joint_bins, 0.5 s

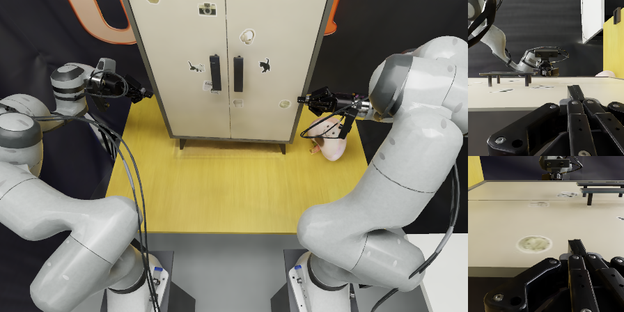R joints -27 28 -1 -120 75 83 -58, 537 -261 410, 20 98 -3, 1 3 100, 0. L joints -122 -77 120 -71 -16 76 25, 582 282 405, -35 -94 -2, 1 2 -100, 0. Camera -153 -26 1139, 53 0 -85, -1 -100 -1

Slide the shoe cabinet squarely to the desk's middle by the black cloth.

128 128 128 128 128 128 128 0 130 132 126 117 125 140 128 0
